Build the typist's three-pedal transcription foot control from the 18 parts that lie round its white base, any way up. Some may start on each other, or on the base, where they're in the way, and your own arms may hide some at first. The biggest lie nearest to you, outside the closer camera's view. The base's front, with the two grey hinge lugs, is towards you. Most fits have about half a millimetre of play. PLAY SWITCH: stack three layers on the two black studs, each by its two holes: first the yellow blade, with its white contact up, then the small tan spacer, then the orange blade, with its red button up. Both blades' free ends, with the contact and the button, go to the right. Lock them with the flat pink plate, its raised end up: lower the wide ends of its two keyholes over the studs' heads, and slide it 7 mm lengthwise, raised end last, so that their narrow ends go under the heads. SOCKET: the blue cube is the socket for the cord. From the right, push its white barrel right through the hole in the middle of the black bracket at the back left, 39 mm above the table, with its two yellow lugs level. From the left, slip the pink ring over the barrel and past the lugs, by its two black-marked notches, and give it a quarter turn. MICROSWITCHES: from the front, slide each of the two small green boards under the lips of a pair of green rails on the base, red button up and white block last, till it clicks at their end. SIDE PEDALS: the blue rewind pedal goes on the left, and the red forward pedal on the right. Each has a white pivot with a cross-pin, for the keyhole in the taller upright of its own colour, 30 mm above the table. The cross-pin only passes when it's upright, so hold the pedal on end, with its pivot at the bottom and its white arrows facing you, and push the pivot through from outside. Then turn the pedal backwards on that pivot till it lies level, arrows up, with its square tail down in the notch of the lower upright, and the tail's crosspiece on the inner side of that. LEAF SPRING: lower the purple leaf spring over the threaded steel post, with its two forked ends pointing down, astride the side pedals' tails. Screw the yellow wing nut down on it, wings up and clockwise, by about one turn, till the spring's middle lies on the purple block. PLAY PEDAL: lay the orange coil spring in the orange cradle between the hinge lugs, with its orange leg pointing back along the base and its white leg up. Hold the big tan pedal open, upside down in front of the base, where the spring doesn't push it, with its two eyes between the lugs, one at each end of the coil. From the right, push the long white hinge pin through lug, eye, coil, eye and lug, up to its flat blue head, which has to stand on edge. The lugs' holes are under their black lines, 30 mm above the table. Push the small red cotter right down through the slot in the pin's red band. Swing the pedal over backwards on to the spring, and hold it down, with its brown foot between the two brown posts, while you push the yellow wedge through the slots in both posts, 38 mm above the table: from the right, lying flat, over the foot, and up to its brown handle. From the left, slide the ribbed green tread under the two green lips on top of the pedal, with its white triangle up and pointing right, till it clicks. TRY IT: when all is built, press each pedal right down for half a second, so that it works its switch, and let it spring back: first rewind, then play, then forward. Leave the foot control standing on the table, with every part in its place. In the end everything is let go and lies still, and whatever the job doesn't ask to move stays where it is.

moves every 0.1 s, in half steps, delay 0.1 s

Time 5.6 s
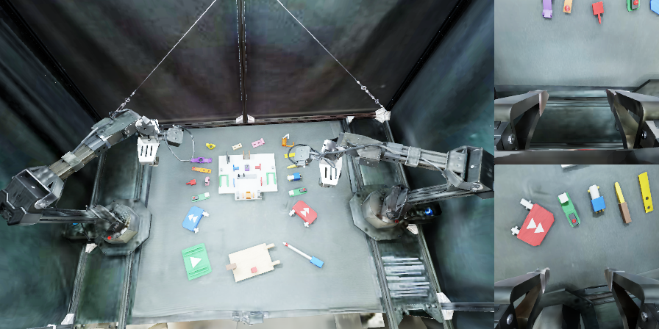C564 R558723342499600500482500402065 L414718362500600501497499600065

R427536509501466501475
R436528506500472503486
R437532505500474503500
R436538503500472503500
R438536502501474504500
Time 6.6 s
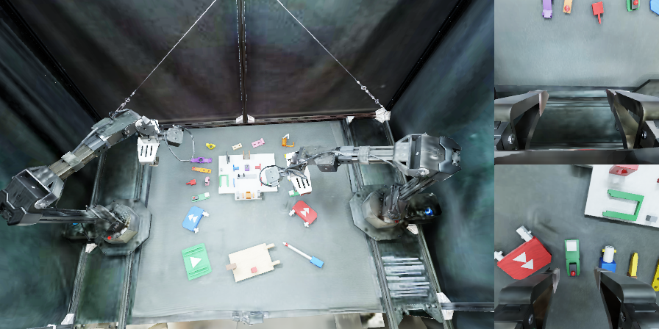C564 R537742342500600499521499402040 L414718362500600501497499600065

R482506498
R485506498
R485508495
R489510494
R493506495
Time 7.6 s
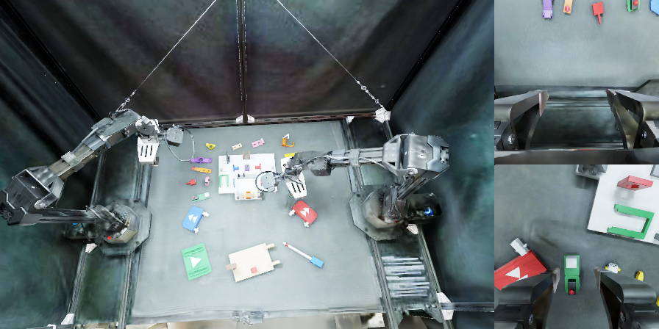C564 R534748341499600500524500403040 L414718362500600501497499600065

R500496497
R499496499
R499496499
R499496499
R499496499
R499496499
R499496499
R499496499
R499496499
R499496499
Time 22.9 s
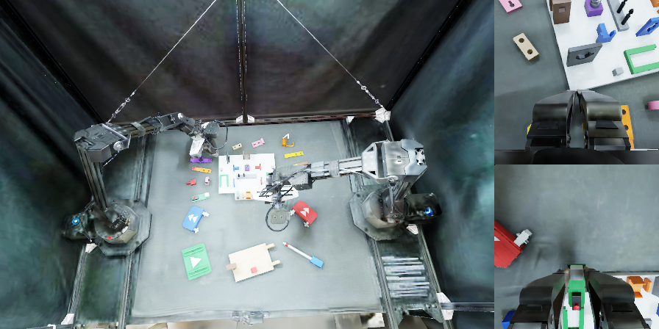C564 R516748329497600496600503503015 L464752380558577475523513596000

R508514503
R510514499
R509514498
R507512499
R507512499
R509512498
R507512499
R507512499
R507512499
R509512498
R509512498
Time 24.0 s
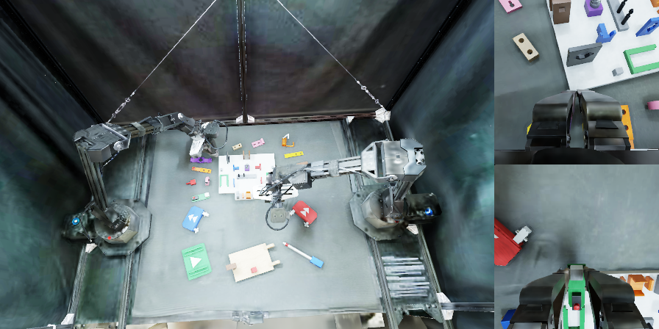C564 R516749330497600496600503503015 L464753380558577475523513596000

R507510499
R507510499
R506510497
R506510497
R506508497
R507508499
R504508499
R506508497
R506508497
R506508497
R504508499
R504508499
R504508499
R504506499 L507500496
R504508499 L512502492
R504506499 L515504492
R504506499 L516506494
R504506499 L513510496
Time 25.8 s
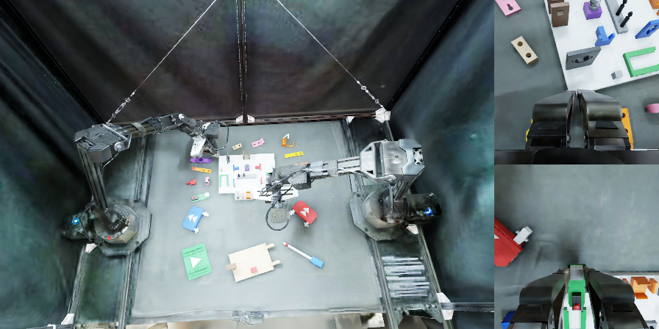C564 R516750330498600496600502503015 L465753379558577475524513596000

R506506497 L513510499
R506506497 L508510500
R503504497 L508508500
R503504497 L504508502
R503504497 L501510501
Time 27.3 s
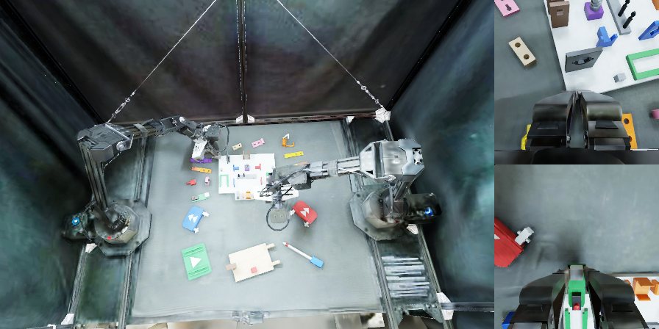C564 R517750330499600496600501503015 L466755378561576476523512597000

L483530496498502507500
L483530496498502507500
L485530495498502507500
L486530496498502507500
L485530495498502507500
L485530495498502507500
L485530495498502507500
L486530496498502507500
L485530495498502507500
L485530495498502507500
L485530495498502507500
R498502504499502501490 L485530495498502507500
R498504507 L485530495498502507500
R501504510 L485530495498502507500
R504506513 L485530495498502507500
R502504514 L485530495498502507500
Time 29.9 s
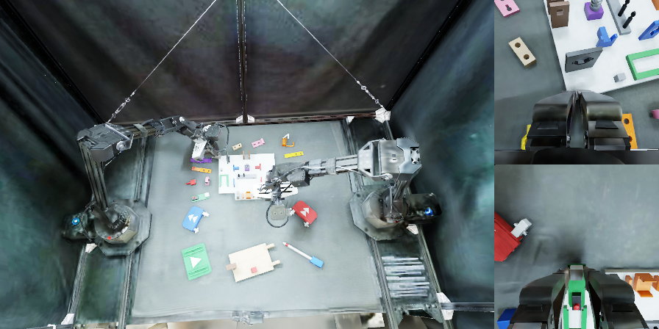C564 R516751332499600496600501504015 L466755378561576476523512597000

R493496525503504503490 L485530495498502507500
R494496532505504503490 L485530495498502507500
R493496531505504503490 L485530495498502507500
R492496534505504503490 L485530495498502507500
R491496535504504504490 L485530495498502507500
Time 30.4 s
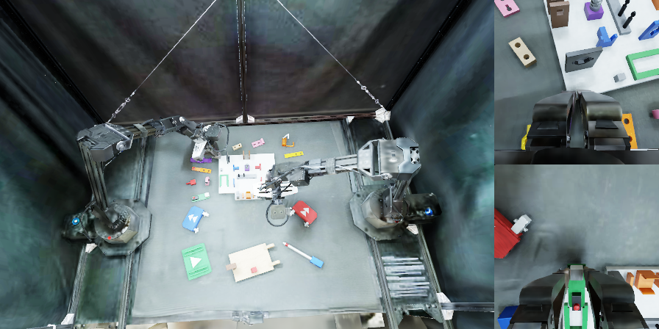C564 R517752334499600497600501504015 L466755378561576476523512597000

R491496535504504504490 L486530496498502507500
R489494539504504504490 L485530495498502507500
R491494535504502504490 L485530495498502507500
R490494522 L485530495498502507500
R492494524505502503490 L486530496498502507500
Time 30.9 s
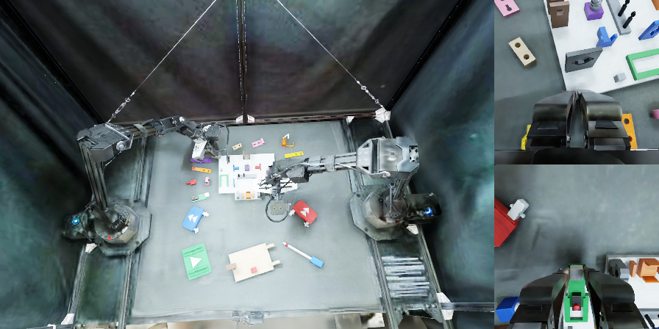C564 R517752338499600499600501503015 L466755378561576476523512597000

R493494525505502503490 L485530495498502507500
R492492524 L485530495498502507500
R493492528505502503490 L485530495498502507500
R490494533505502503490 L485530495498502507500
R491492535505502503490 L485530495498502507500
R492494536505504503490 L485530495498502507500
R492492539504504504490 L485530495498502507500
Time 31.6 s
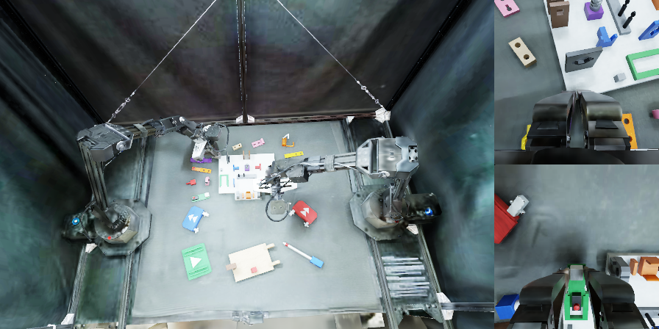C564 R517752339499600500600501504015 L466755378561576476523512597000

R492492542504504504490 L485530495498502507500
R490492543504504504490 L485530495498502507500
R492494542505504503490 L485530495498502507500
R492492542504504504490 L485530495498502507500
R492494542504504504490 L485530495498502507500
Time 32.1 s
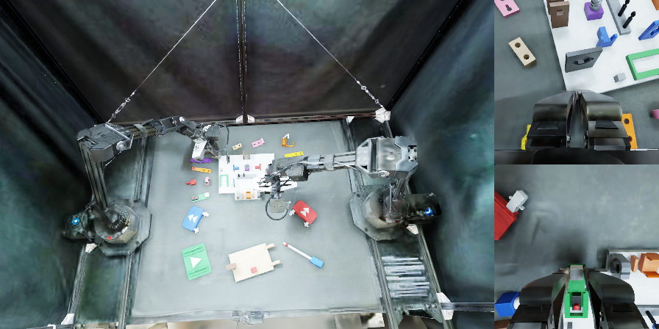C564 R517752340499600500600501504015 L466755378561576476523512597000

R492492545505504506490 L485530495498502507500
R493492544504504504490 L485530495498502507500
R492492542505502503490 L485532495498502507500
R492494539505504503490 L485530495498502507500
R492492536504504504490 L485530495498502507500
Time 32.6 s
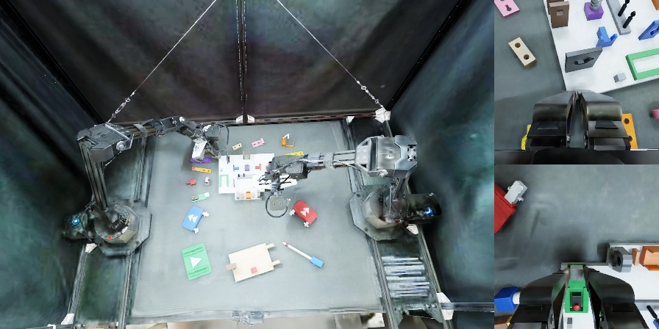C564 R517752342499600500600501504015 L466755378561576476523512597000

R494492538504504504490 L485530495498502507500
R493492541504504504490 L485530495498502507500
R492492539504504504490 L485530495498502507500
R492492536504502504490 L485530495498502507500
R492492539504502504490 L485530495498502507500
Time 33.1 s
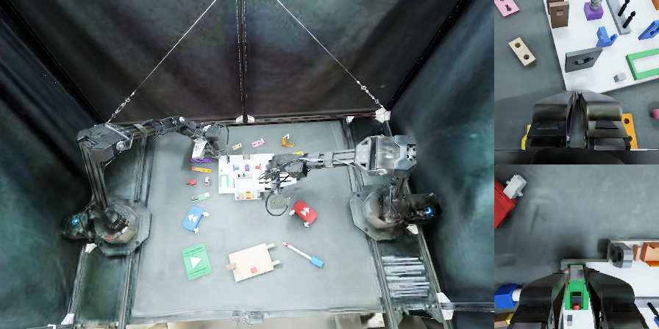C564 R517752344499600500600501504015 L466755378561576476523512597000

R492492539504504504490 L485530495498502507500
R492492542504504504490 L485530495498502507500
R492492542504504504490 L485530495498502507500
R500500500500500500490 L485530495498502507500
L485530495498502507500
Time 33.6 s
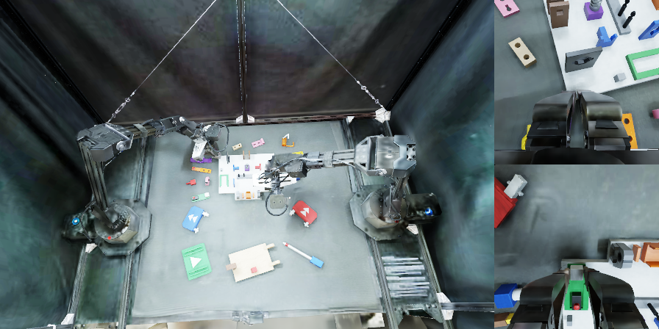C564 R517752344499600500600501504015 L466755378561576476523512597000

L485530495498502507500
R500500506 L486530496498502507500
R500500506500500500514 L485530495498502507500
R500500506500500500512 L485530495498502507500
R500500506500500500509 L485530495498502507500
R498498504 L485530495498502507500
R498496504 L485530495498502507500
R500496506 L485530495498502507500
R497472505 L485530495498502507500
R496450504 L485530495498502507500
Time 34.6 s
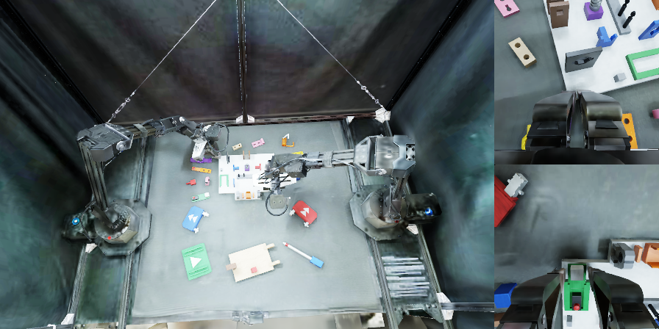C564 R517752344500600500600500505026 L466755378561576476523512597000

R496436517501516504514 L474510501498502510500
R497430532501532507514 L463492506496502514500
R499446538501538507508 L449470506498504515500
R501462540501536507500 L446448503502508511500
R497470532501532507500 L454428506505508506500
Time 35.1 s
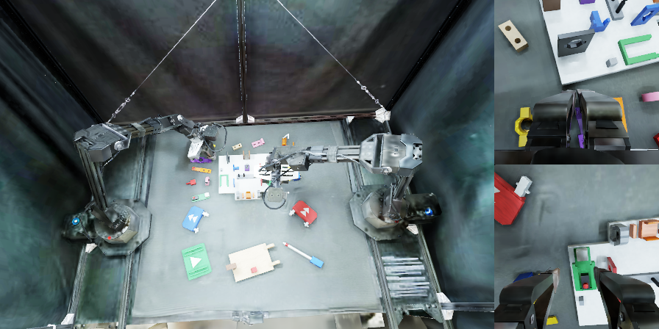C564 R519745347502600499599498489040 L460754377554579472525516595000

R497474530501530507500 L456426493508508509500
R497476530501532507500 L456428483510510515500
R498478531501532507500 L453430478510512518500
R500478533501532507500 L448436469510512520500
R501480534501532507500 L447440467510510523500
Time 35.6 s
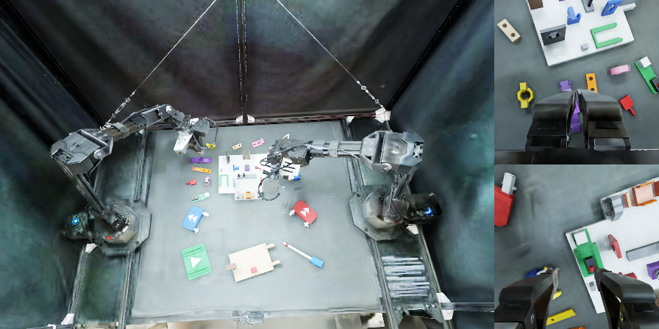C564 R521744353502600499594498467040 L449739375544586473530514594000

R500480533502532509500 L447442467513510523500
R500482533502532509500 L444444470513508523500
R500480533501532507500 L441446473514504525500
R502482533501532507500 L440450475514504525500
R502482533501534507500 L439450480517500525500
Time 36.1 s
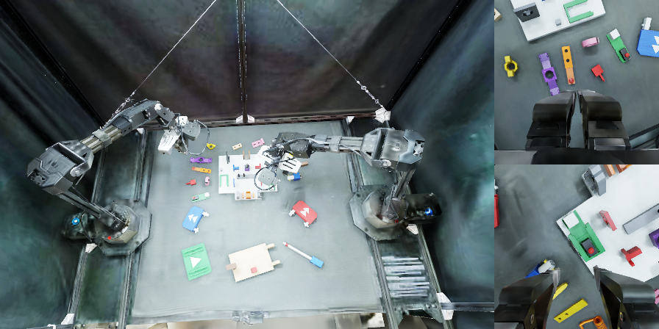C564 R523744358500600499584499446040 L437726368527594479533512594000

R502482533501534507500 L436450482517498525500
R501482531501530507500 L440456484516498524500
R504486531501532507500 L437458484518494524500
R504484534501536507500 L433460485520492525500
R503484530501532507500 L443468490516492521500
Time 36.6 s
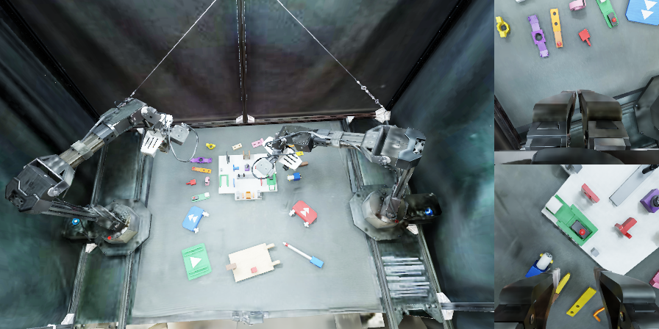C564 R525744364499600498569499428040 L423715364509599492528505596000

R505486533501534507500 L456500493512494516500
R506486537501540507500 L466528495511494512500
R510488542503546506500 L480538499507496507500
R513492542501546504500 L493538501
R515498543500546506500 L500524503
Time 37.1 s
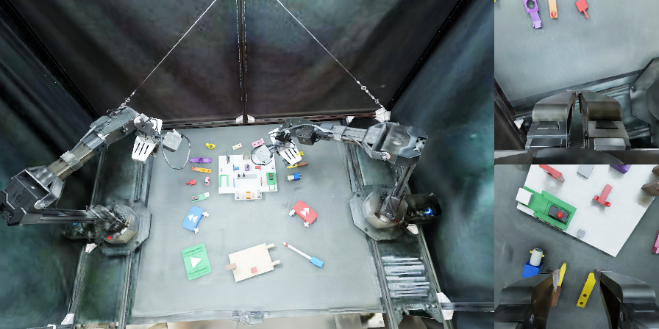C564 R528744370498600498545499411040 L414716362500600499524501597000

R513502542500542506500 L501514504
R510502532501530504500 L503508503
R507510523500518503500 L503506503
R505514514500510503500 L501506504
R506518513499510501500 L501506504
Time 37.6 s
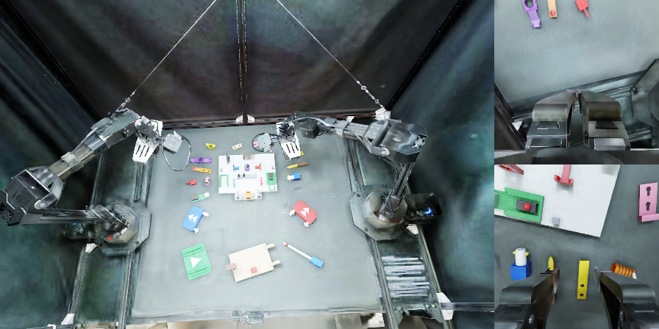C564 R531745377495600499524500403040 L414718362500600500524500597000

R505516512500510503500 L501506504
R504510510501508501500 L501506504
R502510509 L503504506
R504512510 L503504503
R505514509
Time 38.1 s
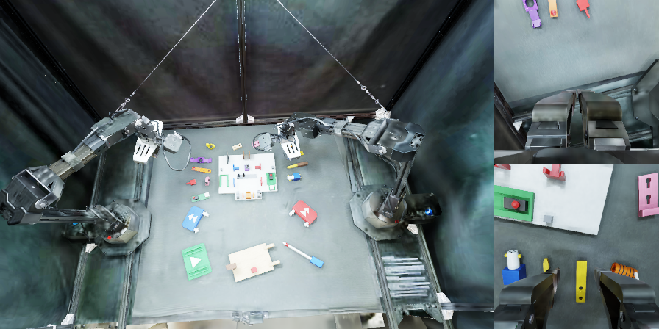C564 R532748378495600499521500402040 L414718362500600500524500597000

R504506507
R503502506
R501500507
R500498506
R503498506
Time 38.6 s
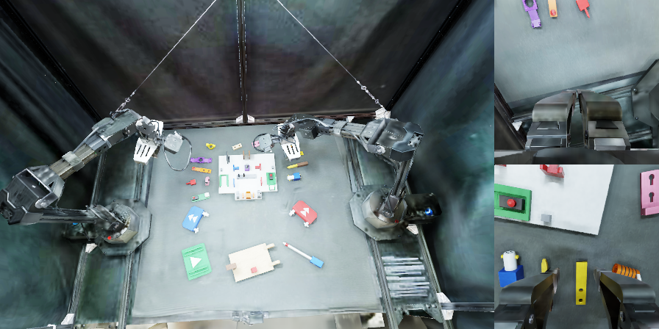C564 R532750378495600499521500402040 L414718362499600499524501597000

R500498506
R500498506
R500498506
R500498506
R501498507
R500498506
R500498506
R501498504
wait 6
R503504503
R505508506
R505510506497502500500
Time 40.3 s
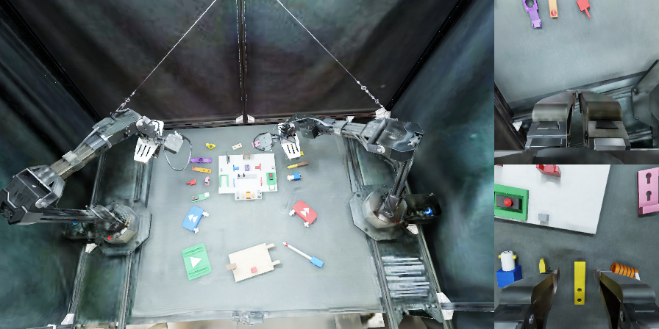C564 R532750379494600499519501402040 L414718362499600500524501597000

R508514503
R507518502
R504522499
R503522497
R503518497
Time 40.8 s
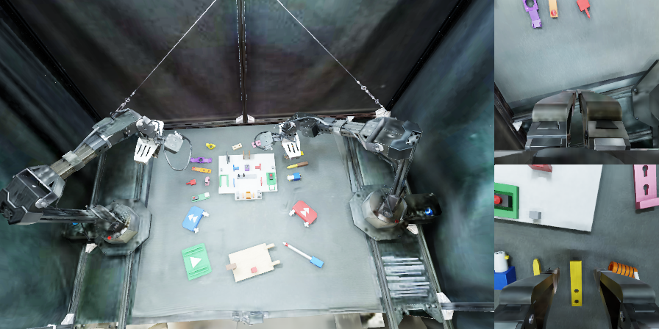C564 R533752380494600499517500402040 L414718362499600500524501597000

R504518496
R504522496
R504518496
R503516497
R503512497
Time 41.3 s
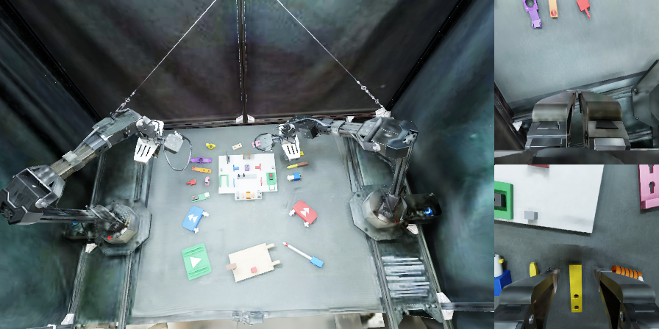C564 R533755381494600499517500402040 L414718362499600500524501597000

R504514496
R504514496
R504514496499496499500
R504514496
R503514497
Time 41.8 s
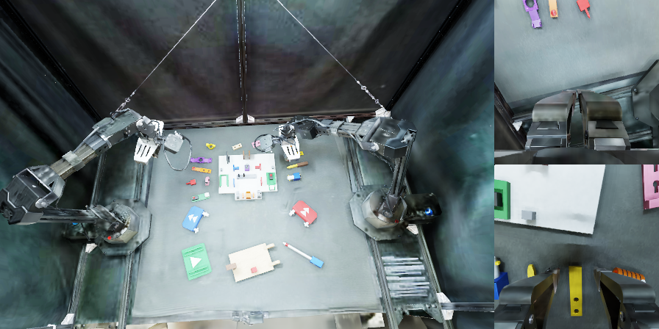C564 R533756380494600499518500402040 L414718362499600500524501597000

R503514497
R503512497
R500500500500500500500
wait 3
R500504497
R499504499
R499504499500500500460
R500504500500500500460
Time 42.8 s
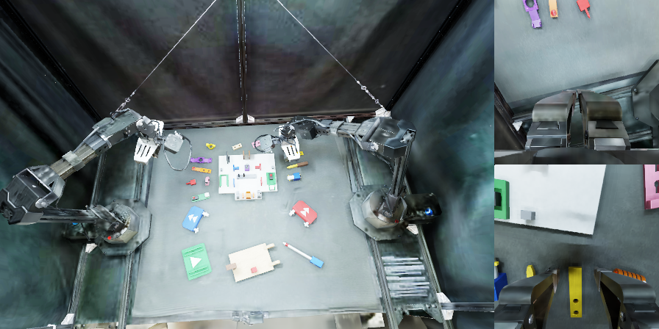C564 R533757381494600499518500402033 L414718362499600500524501597000

R501504499500500500475
R501504499499500499486
R503504497499500499486
R501504499499500499486
R501504499
R501504499
R501500499
R501494499
R501484499
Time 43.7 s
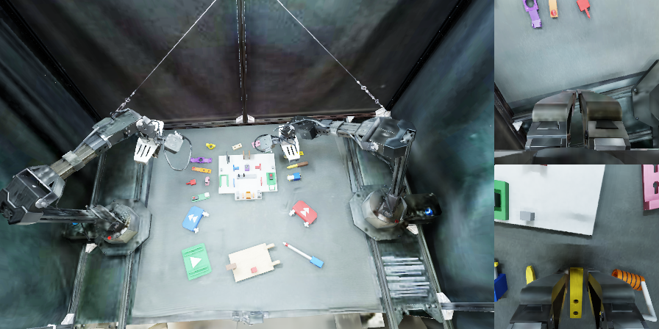C564 R533757381493600499518500402015 L414718362499600500524501597000

R500474500
R497464503
R493454507
R491452508504498504490
R491454508504498504490
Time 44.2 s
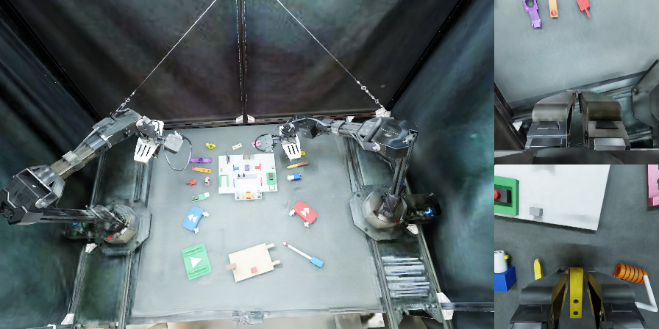C564 R534754379496600497518497402015 L414718362499600500524501597000

R493462507504500504490
R493468507504500504490
R493474507504500504490
R491478505504498504490
R491480508504500504490
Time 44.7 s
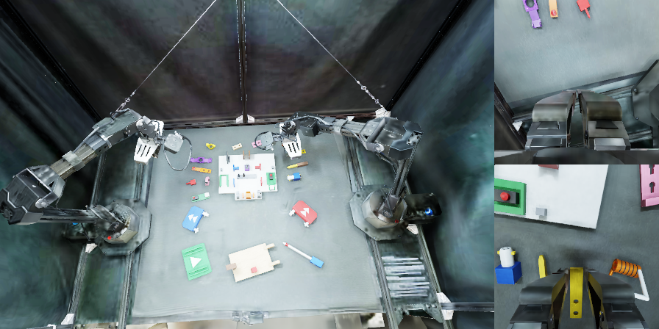C564 R534751379496600496518497402015 L414718362499600500524501597000

R491480508504500504490
R493480507504500504490
R491480508504500504490
R493482507
R493482507
R493482507504500504490
R493482507504500504490
R493482507
R493482507504500504490
R493482507504500504490
R493482507
R493482507
R493482507
R493482507504500504490
R493482507504500504490
R494486505
R494488505
R494488505
R494488505
R494488505
R494488505
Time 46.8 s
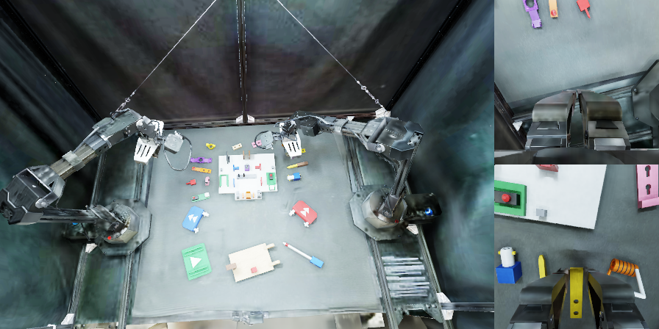C564 R533749380495600497518498402015 L414718362499600500524501597000

R496490504
R497494503
hold
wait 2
R484484515508500506490 L503510521513496499500
R470470527515500514490 L507518544523490498500
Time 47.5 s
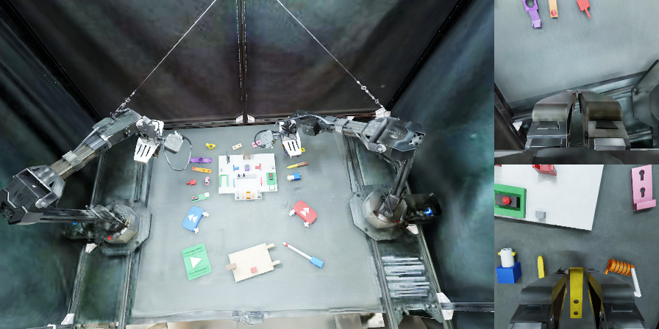C564 R533748380494600499518500402015 L415718363500600501523499597000

R457456536521500521490 L512526556529488496540
R450446540525500526490 L515528562532488493540
R456454531521500521490 L513522550527492494529
R456452529521500521490 L513520547526492493510
R452444530521500524490 L517520549527494492500
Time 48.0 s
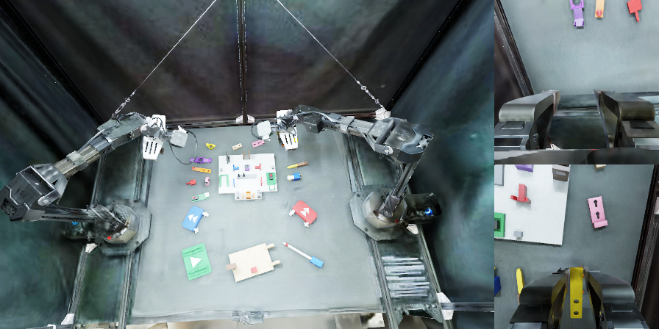C564 R525739388479597514515517403015 L418722375503597522515477596038

R455446524519500521490 L516516545525494491500
R455444524519500521490 L520514544526496490500
R453438526521500524490 L526512547528498489500
R456440520520500522490 L526510541525500489500
R454438520523500525490 L535508539525502483500
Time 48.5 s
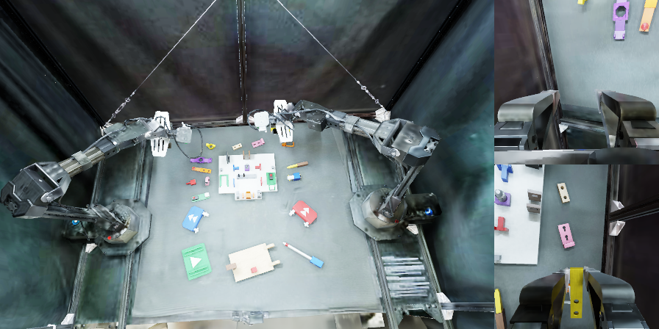C564 R517727395465589528510533406015 L423724386510590542508457590039

R449436521525500528490 L543506542530504479500
R460452515519498521490 L532506527521504484500
R460454512518498524490 L541504522521508481500
R454450512522498528490 L551502521523510474500
R447444507526496535490 L566498516525514467500
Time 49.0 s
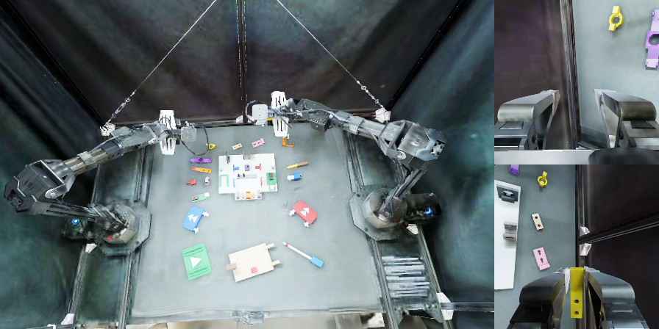C564 R509715400450576541502549413015 L432725394524578557503441580039

R449452500526494535490 L573496507522520467500
R451458490524492535490 L574498490516524467500
R453460486524492535490 L575498479512526465500
R456458478521490535490 L573498467508528464500
R456454472521486535490 L572498457503528465500
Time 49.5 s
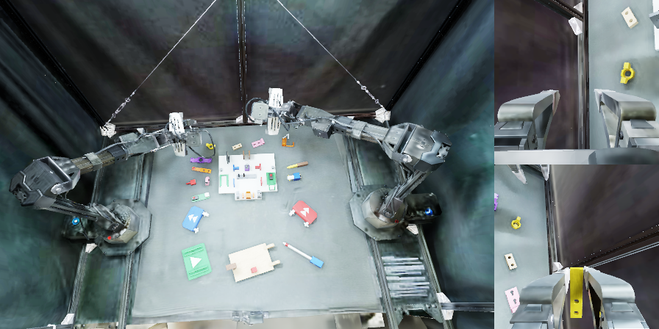C564 R499703401431550552488563423015 L448724394552560561497430572039

R460454464519484536490 L568498444498528464500
R463452461518484538490 L564498437493530466500
R467452451515484538490 L556498428490532468500
R470452446514482536490 L552500424490534471500
R480472459509488525490 L533500447492522483500
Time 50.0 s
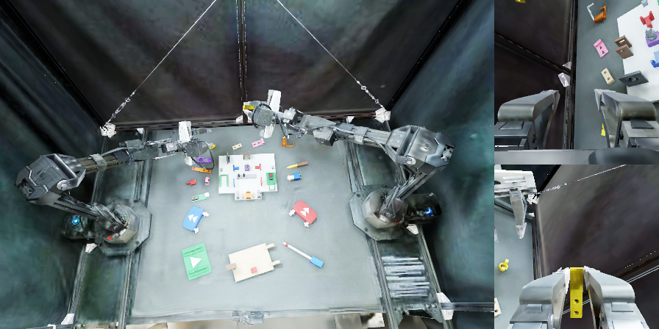C564 R491692394415521549477569431015 L463723383577545545495433574039

R484472458507486523490 L527502443490522482500
R486466448508482527490 L528502432484524479500
R488474457506486522490 L522502443488520484500
R490474450506484522490 L520502439487522485500
R492472440506480527490 L522502429481526482500
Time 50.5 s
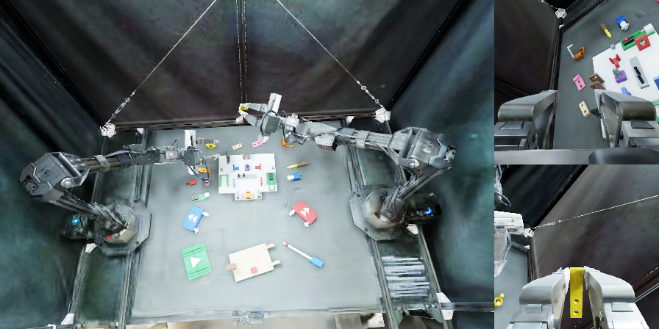C564 R488683387409501541470569433015 L469722371589536528500439580039

R493476450506484522490 L517502441484520488500
R496476445504482523490 L520502439482520486500
R498472432504476526490 L527502428480524486500
R499482445502482520490 L520502444485520489500
R502490439500478518490 L523508466490512495500
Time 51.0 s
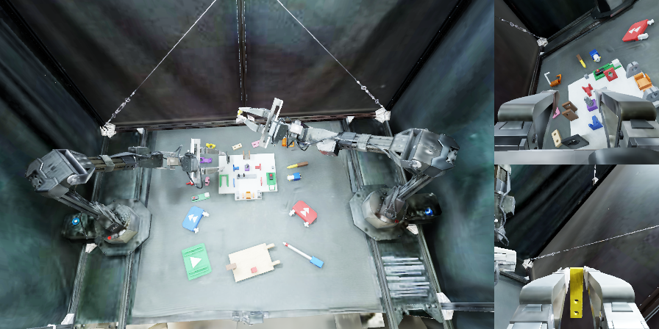C564 R488675376406481529466566433015 L475722357596528508507449586039

R505498428499474523490 L529512485495504497500
R505518418496468522490 L530506492
R503544417492468518490 L526502496
R501558438491474508490 L516500499
R498576453489480499490 L508498500
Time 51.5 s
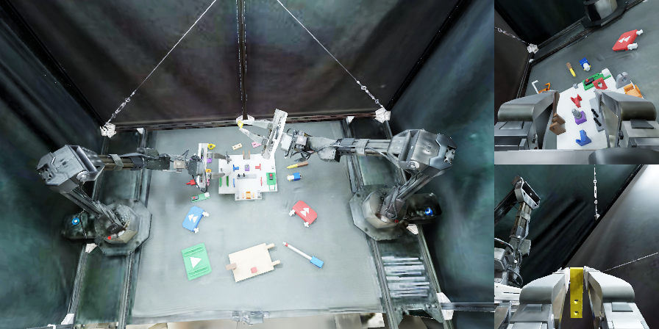C564 R490674362407465511469560427015 L481724354596527503510452587039

R496594463485482492490 L503496500
R496602463484482491490
R499606460485482489490 L501496499
R504606459484484491490 L501496499
R505604461482484489490
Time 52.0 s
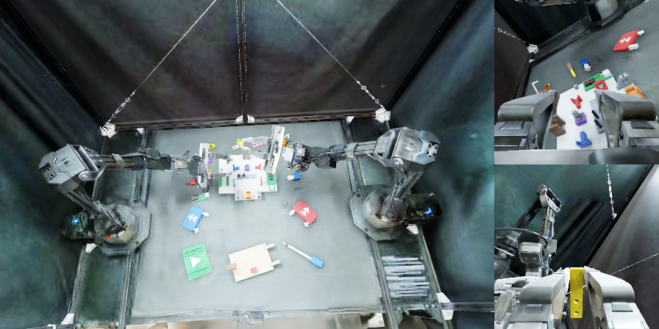C564 R490688355406467502479555419015 L481724354596526504510453587039

R505596463484486491490
R507588469486488491490
R509576474489490491490
R507566478491492492490
R505550482492496494490
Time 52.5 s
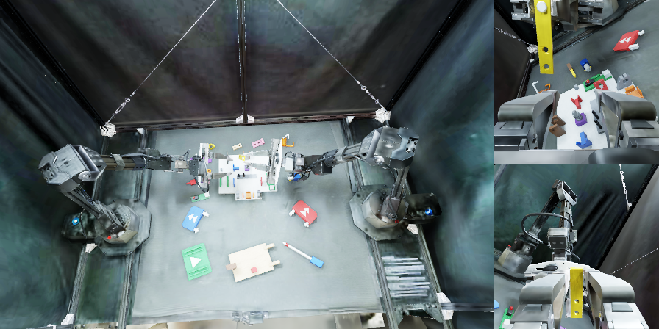C564 R491702350405470497487550414015 L481724354596526504510452587039

R505546485495496494490
R505546488495498494490
R503548489495498494490
R503546492496498496490
R503540489497498494490
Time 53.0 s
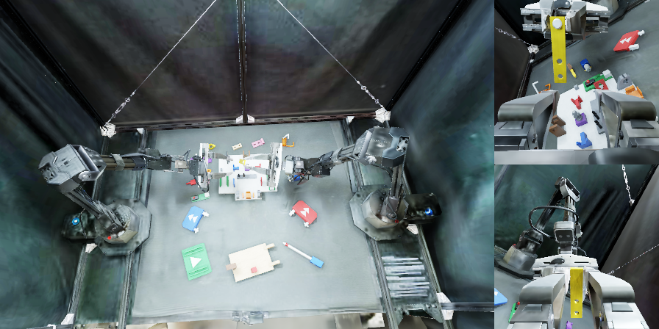C564 R491707349405470496488548413015 L481724354596526504509452587039

R503538489497498494490
R505538490
R505538490
R505532490
R503528492
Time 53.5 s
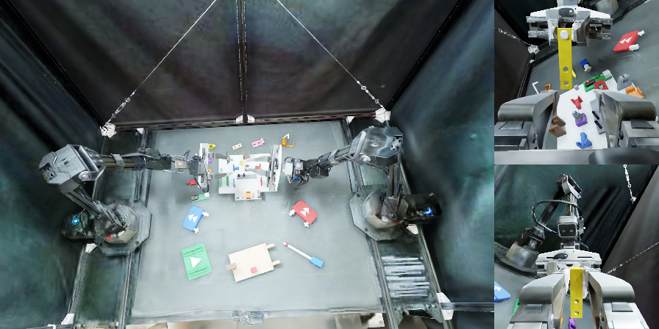C564 R491710349405470496489548413015 L481724354596526504509452587039

R503526492
R503524492
R503524492
R503524492
R503524492
R503524492
R503524492
R503518492
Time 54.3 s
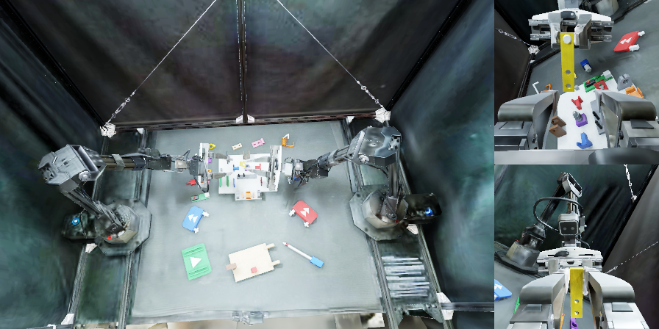C564 R491712349404471496489547413015 L481724354596526504509452587039

R502512493
R502508496
R501502499
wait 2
L504502502
L510502505
L515502505
L518504505
